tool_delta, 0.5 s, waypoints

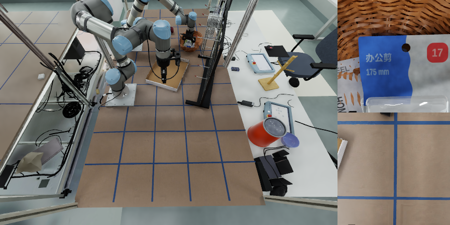R -35 640 608, 0 100 0, 2 0 -100, 88. L 210 963 1423, -3 100 8, -94 -5 33, 88. Camera 997, -1 87 48, 100 1 0

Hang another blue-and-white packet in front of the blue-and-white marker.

L499501507500500500501
